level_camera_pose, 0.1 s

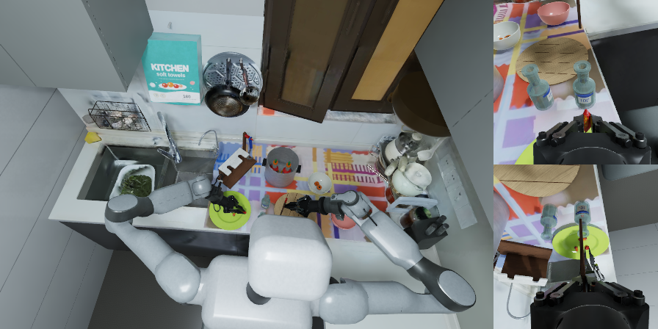R 194 1073 447, -72 64 26, -34 0 -94, 7. L 9 1254 487, 71 69 -14, -24 6 -97, 12. Camera 1349, 2 85 52, 100 -2 0
R549768362428564526466500406007 L502813372571569486476506403012

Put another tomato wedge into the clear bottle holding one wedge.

R549768362428564526466500406000 L506810372582556487480506402000
